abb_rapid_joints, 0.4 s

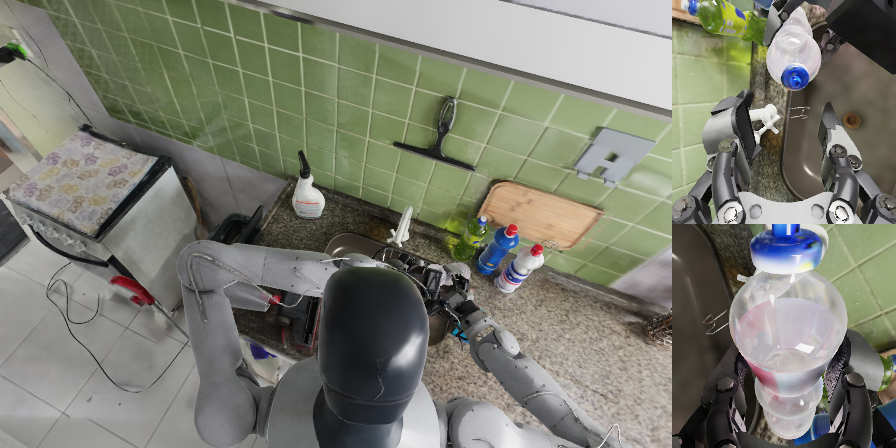R joints 24 15 -39 -136 -73 11 -1, 411 -238 295, 86 50 -7, 36 -51 78, 67. L joints 146 69 -174 -114 19 -2 -42, 364 -153 374, 42 -67 -61, -75 13 -65, 53. Camera -100 39 1296, 55 3 -84, 7 -100 2
T_ROB_R: MoveAbsJ [23.7,14.9,-39.2,-136.4,-72.6,10.7,-1.4], vmax, fine, tool0;
T_ROB_R: g_MoveTo 66.8;
T_ROB_L: MoveAbsJ [145.7,69.4,-174.3,-113.7,18.9,-2.3,-42.0], vmax, fine, tool0;
T_ROB_L: g_MoveTo 52.5;

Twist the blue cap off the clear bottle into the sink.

T_ROB_R: g_MoveTo 26.3;
T_ROB_L: MoveAbsJ [146.1,70.6,-174.4,-113.4,19.4,-2.2,-41.9], vmax, fine, tool0;
T_ROB_L: g_MoveTo 51.8;
